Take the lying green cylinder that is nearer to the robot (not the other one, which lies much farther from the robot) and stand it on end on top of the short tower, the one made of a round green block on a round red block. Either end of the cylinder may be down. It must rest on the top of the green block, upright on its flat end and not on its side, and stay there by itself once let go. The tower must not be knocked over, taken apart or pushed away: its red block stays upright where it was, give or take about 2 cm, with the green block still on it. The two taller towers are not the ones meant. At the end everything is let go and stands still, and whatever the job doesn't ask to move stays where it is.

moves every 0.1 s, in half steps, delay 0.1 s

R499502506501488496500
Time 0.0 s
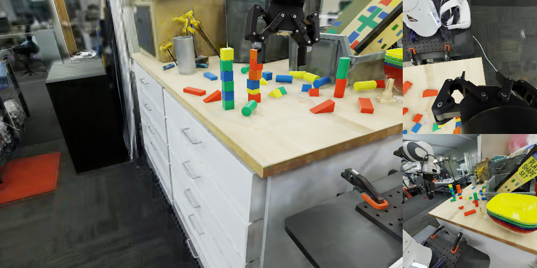C527 R538532378493593463404484478088e618422323

R497506514501476494500
R493510527503452488500
R486514540502434482500
R479518551501418478493
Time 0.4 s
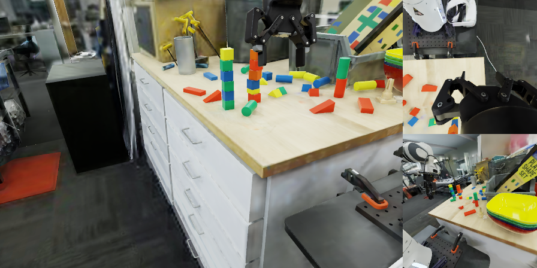C527 R538533380500594465407487465088e616422325

R474522557500412475493
R470526563498408473491
R469530567498406473500
R469530569499406471494
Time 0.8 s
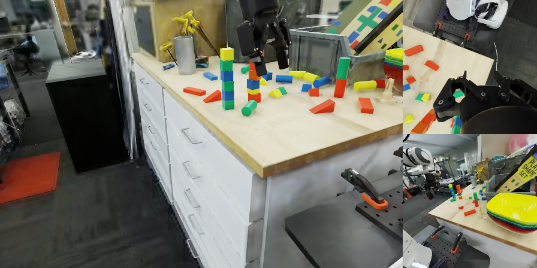C527 R537537387524593474430498429079e606423336

R469532569501406471500
R469532567501406471494
R470532565500406473500
R472532563500408473493
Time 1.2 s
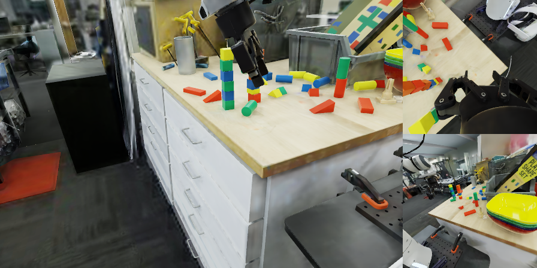C527 R533543396544589493471507404073e596427346

R474532564502408474500
R476534564502408474500
R475536562504406474500
R475540558504406476500
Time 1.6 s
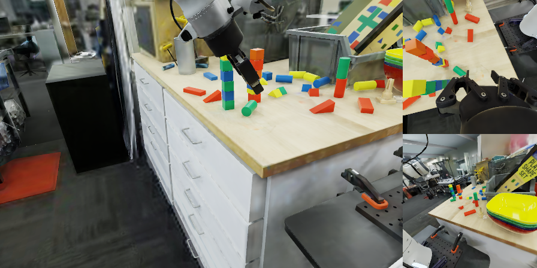C527 R531549404554582518519509402067e589430350

R481544553503406478500
R489544545501408478500
R495542538501410478500
R499534529503420480500
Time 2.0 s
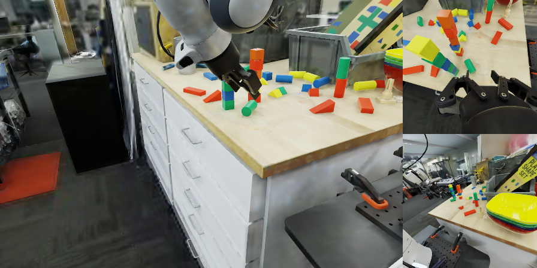C527 R528555413548575544562506422067e586432351

R502528519502430484500
R505516512501448488500
R506506510500462492500
R506496510501478496500
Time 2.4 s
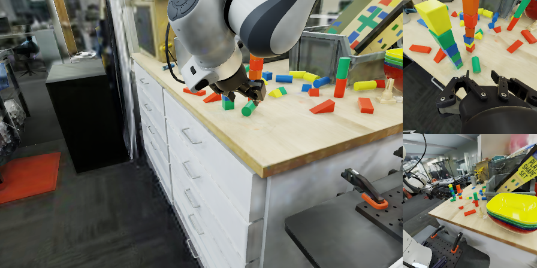C527 R527561415538571559584500446067e586432351

R506488510500486500500
R504486507500492502500
R504486507500494502500
R504486507
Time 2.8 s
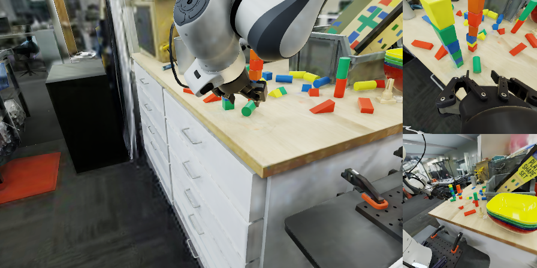C527 R527562416536570561587499451067e586432351

R505488505
R505490505
R505492503
R504496501
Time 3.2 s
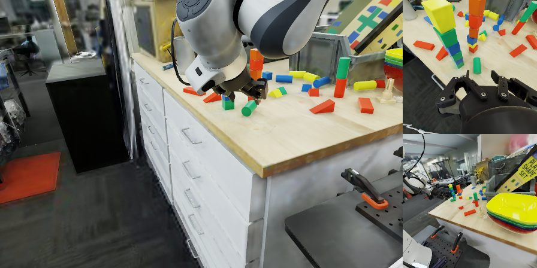C527 R528561416534571562588499452067e588431350

hold
hold
hold
R498502501
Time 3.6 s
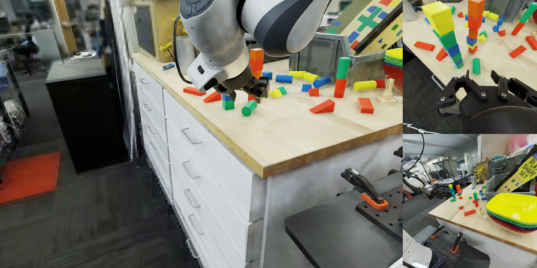C527 R528560416534571562588499453067e588431349

R498502501
R498502501
R498502501
R498502501
R498502501
R498502501
R498502501
R496502501
R496502501
R496502501
R496502501
R496502501
R501518515500500500485
R504530524500500500485
R506534526500500500488
R508538527
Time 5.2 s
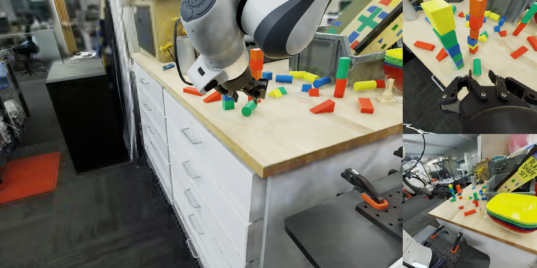C527 R529562418534571562589499454053e588431351

R507534522
R506530518
R504524516
R503520513
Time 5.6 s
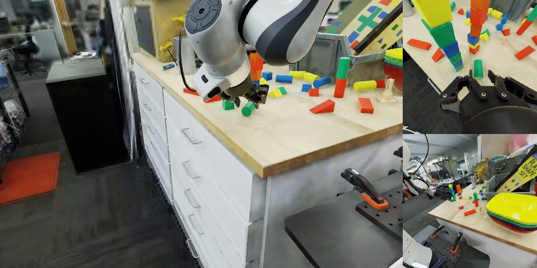C527 R530566421534571562589498454052e586433354

R501518513
R501518511
R503518511
R502516509
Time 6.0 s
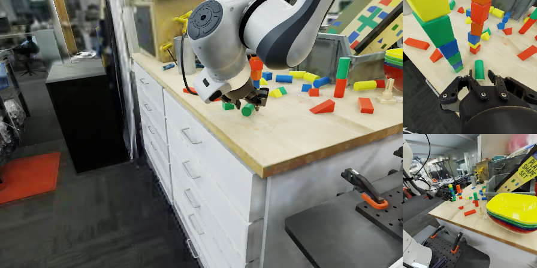C527 R531569423534571562589498454052e585434356

R501510506
R499506504
hold
hold
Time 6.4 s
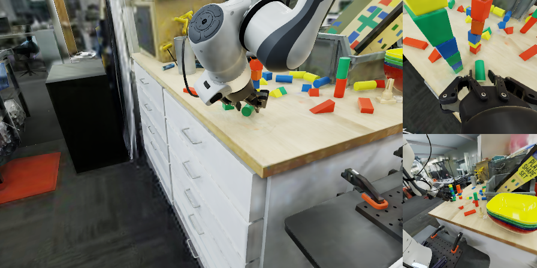C527 R531570424534571562589498454052e584435357

hold
hold
hold
hold
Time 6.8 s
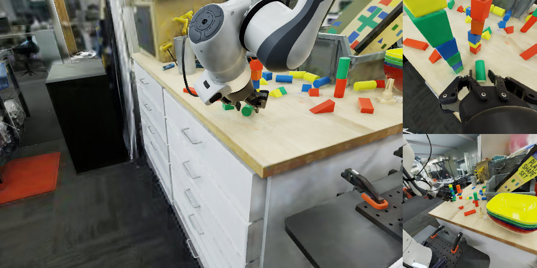C527 R531570424534571562588499453052e584435357

hold
hold
hold
R500500498500500500460
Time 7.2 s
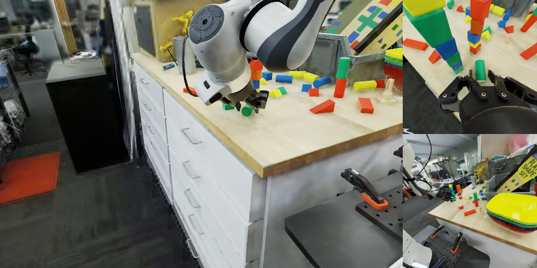C527 R531570424534571562588500453052e584435357

R500500498500500500460
R500500498500500500460
R500500498500500500462
R500500498500500500471
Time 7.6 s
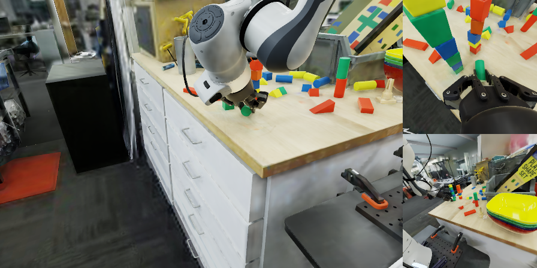C527 R531570424534571562588500453029e584435357

R500500498500500500472
R500500498500500500472
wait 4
R498476491504508507490
R494454482511516513490
R500416473520532526490
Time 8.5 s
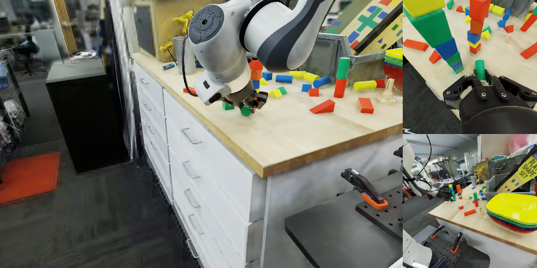C527 R531570424533571562587502452029e584435356

R510380467530548536490
R534362469538560544490
R556356473541568549490
R579370482543572552490
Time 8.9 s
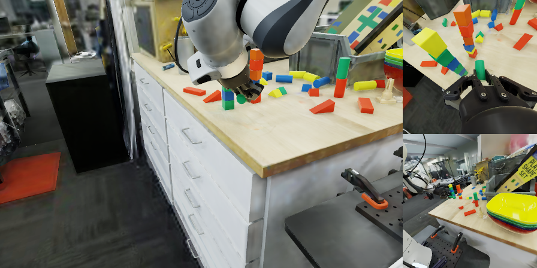C527 R529558422533569564572525436029e589431350

R591384489545574552490
R601400498544574554490
R608412504542576554490
R615420512542576554490
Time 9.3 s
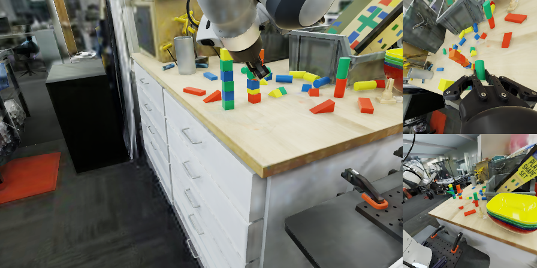C527 R537543422537565567534557425029e598425340

R617426517542576554490
R621434519542576554490
R621440519542576554490
R625446520542576554490
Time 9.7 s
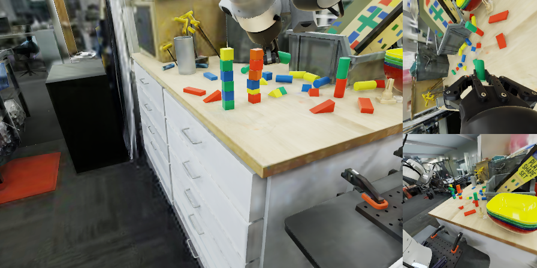C527 R550534426543563565488576436029e607423334

R624450522542576554490
R624454524542576554490
R624460524542574554490
R621466526542574556490
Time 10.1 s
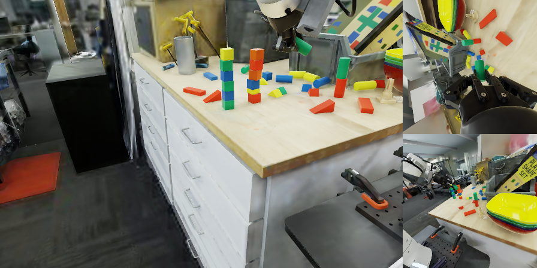C527 R565528432549562562446577465029e613422329

R619472527542572556490
R616480531543572558490
R616484533543572558490
R613490534544570556490
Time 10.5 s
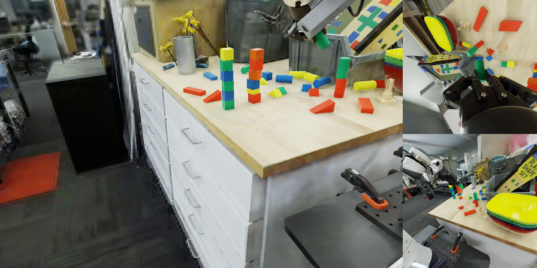C527 R581525438552564556420560507029e618422326

R611494535544570554490
R602502535542568554490
R597508534541566551490
R582512528537558544490
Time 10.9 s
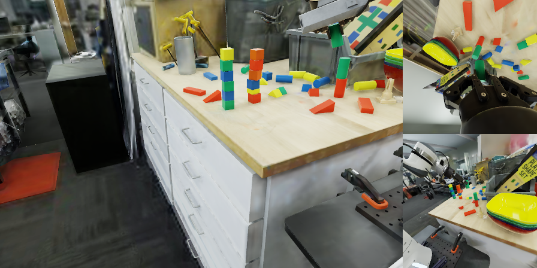C527 R596525444552568551417529547029e620422324

R567516523530550536490
R546516513522536526490
R533516508516524518490
R521510505508514508490
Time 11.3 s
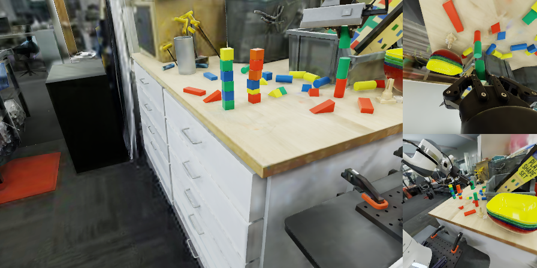C527 R604527448551571549428504569029e620422325

R516506502503508503490
R514502501
R512502501
R512500501
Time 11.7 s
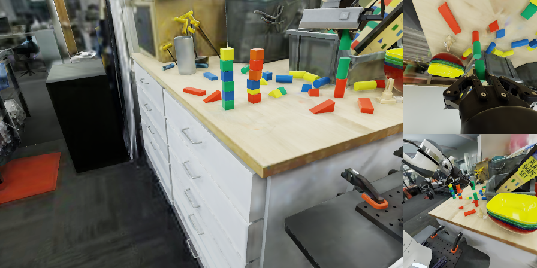C527 R605528448551571549431499573029e620422326

R512500501
R510500500
R506500501
hold
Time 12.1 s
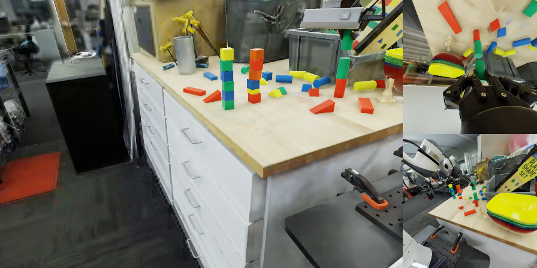C527 R607528448551571548432499573029e620422326

hold
hold
hold
hold
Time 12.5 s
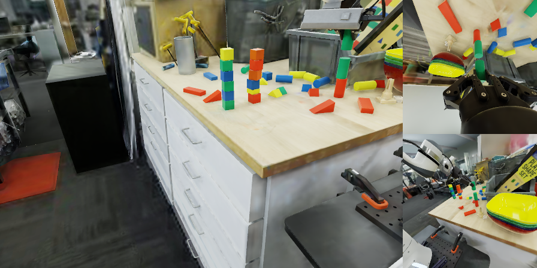C527 R607529448552571548432500573029e620422326

hold
hold
R502508500
R504516499
R504522499
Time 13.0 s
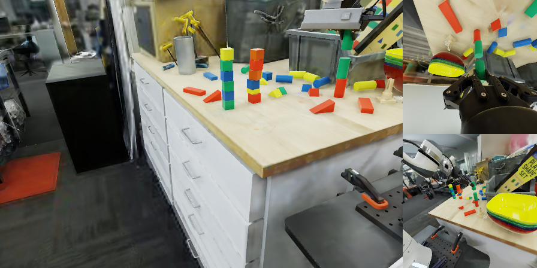C527 R607529448552571548431501573029e620422326

R502520499
R500520498
R500520498
R499522498
